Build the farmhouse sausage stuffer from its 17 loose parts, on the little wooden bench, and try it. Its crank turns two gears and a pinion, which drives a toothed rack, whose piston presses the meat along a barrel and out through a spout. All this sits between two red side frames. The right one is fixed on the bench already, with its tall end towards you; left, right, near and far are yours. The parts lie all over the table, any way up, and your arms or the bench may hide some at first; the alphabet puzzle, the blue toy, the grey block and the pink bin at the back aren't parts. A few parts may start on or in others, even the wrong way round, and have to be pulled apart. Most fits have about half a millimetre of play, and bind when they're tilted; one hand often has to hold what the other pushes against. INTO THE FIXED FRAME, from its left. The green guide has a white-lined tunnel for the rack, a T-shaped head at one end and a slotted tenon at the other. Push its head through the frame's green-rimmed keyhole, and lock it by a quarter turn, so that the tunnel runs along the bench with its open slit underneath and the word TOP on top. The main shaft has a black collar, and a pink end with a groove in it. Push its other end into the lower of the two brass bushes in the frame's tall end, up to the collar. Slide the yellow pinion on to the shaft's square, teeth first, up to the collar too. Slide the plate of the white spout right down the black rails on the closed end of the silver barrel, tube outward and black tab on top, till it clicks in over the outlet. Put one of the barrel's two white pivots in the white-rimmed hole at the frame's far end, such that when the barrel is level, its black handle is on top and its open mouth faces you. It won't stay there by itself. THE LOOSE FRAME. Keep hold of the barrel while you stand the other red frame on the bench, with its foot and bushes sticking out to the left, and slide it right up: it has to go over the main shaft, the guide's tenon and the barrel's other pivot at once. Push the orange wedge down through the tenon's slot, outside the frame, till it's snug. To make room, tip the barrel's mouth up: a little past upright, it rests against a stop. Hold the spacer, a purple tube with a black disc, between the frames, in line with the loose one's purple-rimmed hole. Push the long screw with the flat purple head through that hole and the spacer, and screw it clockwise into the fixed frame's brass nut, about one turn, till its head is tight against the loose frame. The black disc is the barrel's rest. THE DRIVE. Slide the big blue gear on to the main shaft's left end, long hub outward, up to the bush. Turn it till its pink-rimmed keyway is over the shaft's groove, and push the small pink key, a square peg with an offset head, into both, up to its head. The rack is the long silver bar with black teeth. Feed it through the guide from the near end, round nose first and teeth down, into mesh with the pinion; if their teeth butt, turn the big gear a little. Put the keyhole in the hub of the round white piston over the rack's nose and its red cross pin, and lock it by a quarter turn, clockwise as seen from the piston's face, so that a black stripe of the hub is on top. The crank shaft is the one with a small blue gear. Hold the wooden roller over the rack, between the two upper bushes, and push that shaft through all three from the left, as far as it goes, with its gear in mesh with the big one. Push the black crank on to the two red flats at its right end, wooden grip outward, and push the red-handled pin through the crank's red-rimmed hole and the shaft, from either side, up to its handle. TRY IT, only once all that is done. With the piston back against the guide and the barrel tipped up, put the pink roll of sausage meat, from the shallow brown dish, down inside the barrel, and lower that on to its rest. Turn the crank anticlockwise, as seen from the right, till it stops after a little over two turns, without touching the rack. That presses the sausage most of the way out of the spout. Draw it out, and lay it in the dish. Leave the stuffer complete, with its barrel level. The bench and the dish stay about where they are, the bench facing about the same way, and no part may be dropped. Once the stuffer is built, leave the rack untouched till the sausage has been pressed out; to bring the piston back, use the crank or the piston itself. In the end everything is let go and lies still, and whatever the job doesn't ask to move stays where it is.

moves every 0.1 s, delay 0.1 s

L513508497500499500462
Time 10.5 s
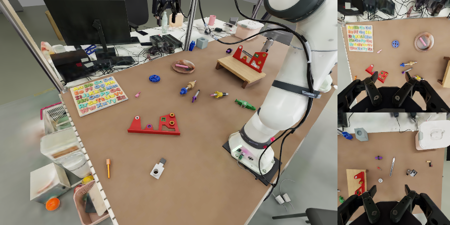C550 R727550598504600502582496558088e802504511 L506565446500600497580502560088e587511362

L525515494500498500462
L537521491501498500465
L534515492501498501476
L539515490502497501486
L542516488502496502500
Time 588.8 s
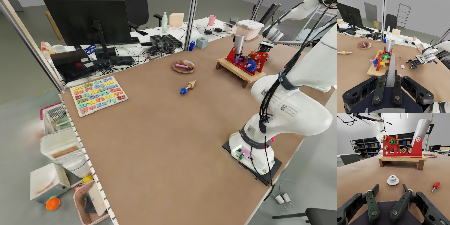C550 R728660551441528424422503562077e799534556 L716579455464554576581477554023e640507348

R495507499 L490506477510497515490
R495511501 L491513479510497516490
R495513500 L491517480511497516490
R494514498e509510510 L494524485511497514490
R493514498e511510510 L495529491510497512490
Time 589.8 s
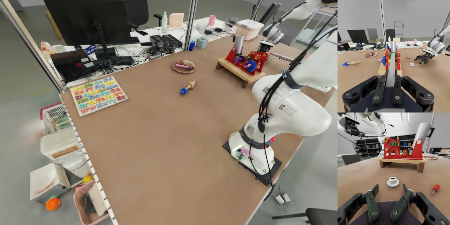C550 R728659552441526423421502561077e805535559 L714603440453536581586500550023e653512348

R494512498 L497518506509497503490
R494512498 L497522507509497503490
R494512497 L497524509509497503490
R493512497e510510508 L498524510509498503490
R493511497e512510509 L495520516509498502490
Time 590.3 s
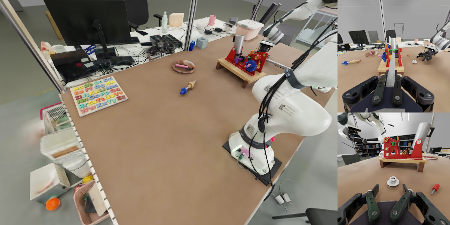C550 R728659552441527423421502561077e809536560 L712616440451532581586503551023e659517351

R493510497 L494514521508498501490
R494510498 L494505522508498500490
R494511498 L494499525507498499490
R493511497e511511508 L495495525507498498490
R492511497e513511509 L496494524507498498490
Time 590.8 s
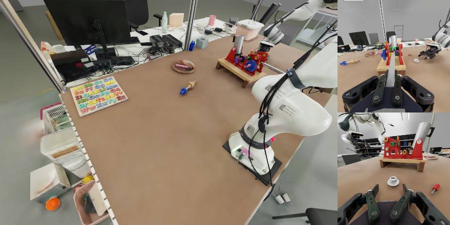C550 R728659552442527423421502561077e812537561 L710625443450529582586505551023e664521354

R492510497 L498493520506498498490
R493510498 L498493519506498498490
R493510498 L498493519506498498490
R492510497e511511508 L497494520506499498490
R492510497e512512508 L496495522506499498490
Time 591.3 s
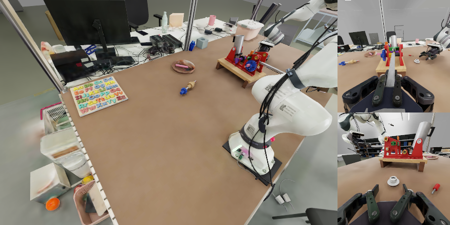C550 R728659552442527423421502561077e815538562 L708625446450529581586505551023e663522355

R493508497 L495496522506498498490
R495506499 L496497519506498498490
R496506499 L498498516505498498490
R495506499 L500498513505499498490
R495506499 L500498512505499498490
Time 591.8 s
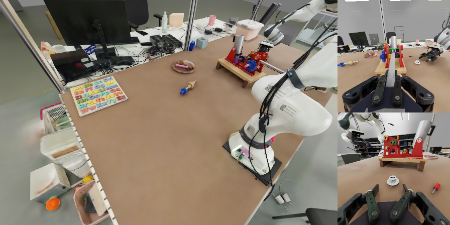C550 R727660551441527424421502561077e818540563 L707624448450528582586505551023e663522356

R495505498 L500498512505499498490
R495505499 L500498512505499498490
R495506499 L500497512505499497490
R495506499 L500497512505499497490
R496506499 L500497511504499498490
R496506499 L501497509504499499490
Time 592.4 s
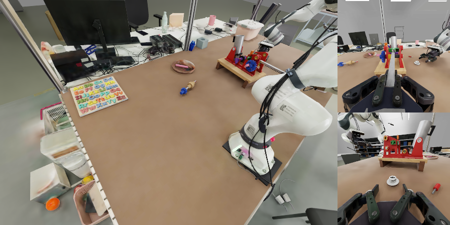C550 R727660551441527424421502561077e818540563 L707625449450528582586503551023e663522356

R496506499 L501497508504499499490
R495506499 L501497508504499499490
R495506499 L501497508504499499490
R496504498 L501497508503499499490
R496504499 L501496508503498499490
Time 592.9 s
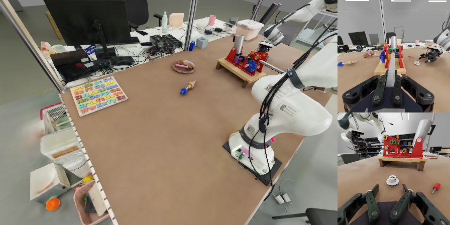C550 R727661551441527424421502561077e818540564 L707625450450527582586503551023e663522356

R497503499 L502496507503499499490
R497503499 L502496506503499499490
R497503499 L502496505503499499490
R497503499 L502496505503499499490
R497503499 L502496505
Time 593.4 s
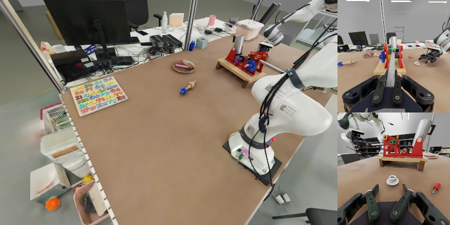C550 R727661551441527424421502561077e818540564 L707625450450527582586502552023e664522356

R497503499 L502496505
R498502499 L502496505
L502496505
L501496504
L500496503
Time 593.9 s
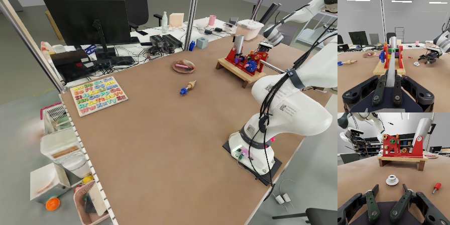C550 R726662551441528424421501562077e818541564 L707625451450527582585501552023e664523356

L500496502
L499496501
L499496500
L499496500
L499496500
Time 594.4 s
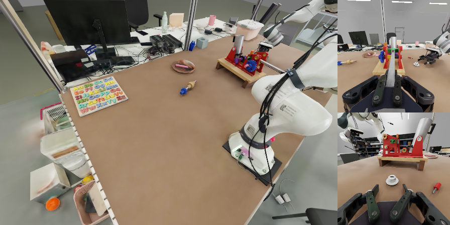C550 R726662551441528424421501562077e818541564 L707625451450526582585500552023e664523357

L499496500
L499496500
L499496500
L499496500
L499496499
L498497499
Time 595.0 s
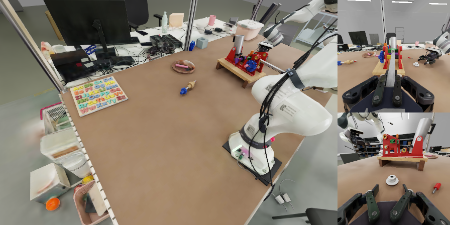C550 R726662551441528424421501562077e818541564 L707625452450526582585500552023e664523357

L498497499
L498497499
L498497499
L498497499
L499498499
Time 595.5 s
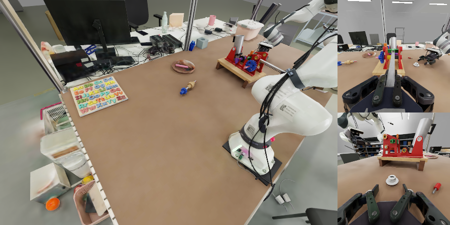C550 R726662551441528424421501562077e818541564 L707624452450526582585500552023e664523357

L500498498
L500499498
hold
hold
hold
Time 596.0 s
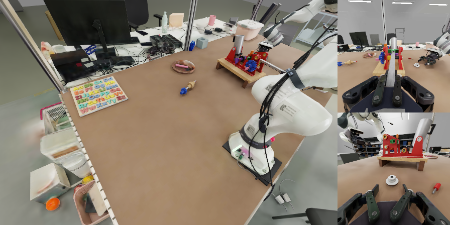C550 R726662551441527424421501562077e818541564 L707624452449525582585500552023e664523357

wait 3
L499500500
L497500502
L495500504
L493500506500501500490
L491501508
L490502508
L489503509
L489504510
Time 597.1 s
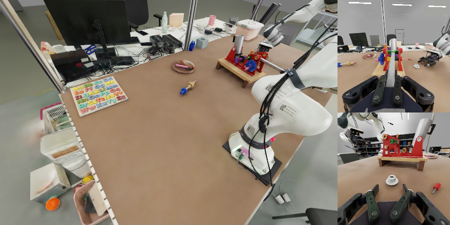C550 R726662551441527424421501562077e818541564 L706623453449524583585500552023e664523357

L489504510
L490505510498502499490
L490505510497502499490
L490505511497502498490
L489505512497501498490
